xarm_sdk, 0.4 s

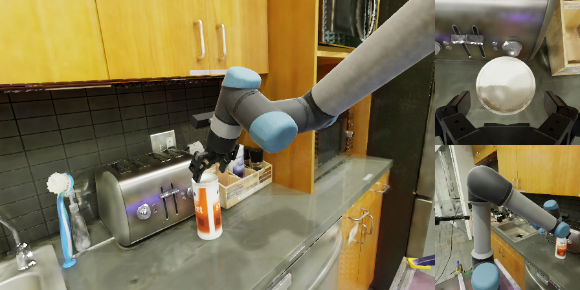R 593 45 196, 50 0 -87, 0 -100 0, 85. Camera 100 419 438, 74 -62 -25, -65 -75 -8
arm.set_servo_cartesian([593.2, 44.5, 196.2, 179.9, -29.9, 0.3])
arm.set_gripper_position(850)

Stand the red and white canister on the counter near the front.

arm.set_servo_cartesian([615.7, 45.6, 153.3, 179.8, -29.8, 0.2])
